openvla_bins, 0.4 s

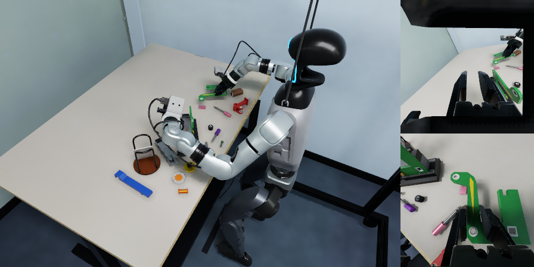R 75 -190 1259, -69 60 41, -7 -61 79, 23. L -104 -104 965, -7 -65 76, 94 22 28, 22. Camera 843, 1 -69 -73

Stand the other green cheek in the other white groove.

147 136 92 101 110 110 0 153 124 135 125 123 164 69
